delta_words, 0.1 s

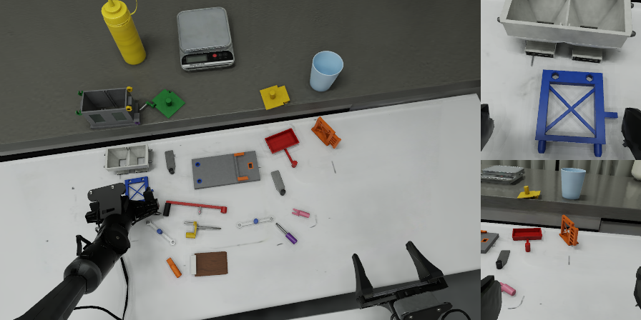R 280 636 64, -20 19 96, 97 -8 22, 99. L -278 752 213, -15 73 67, 98 1 20, 95. Camera 794, 0 92 38, 100 0 0

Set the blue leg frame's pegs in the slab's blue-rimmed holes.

L right 8 up 12 away 8 tipaway 2 cw 1
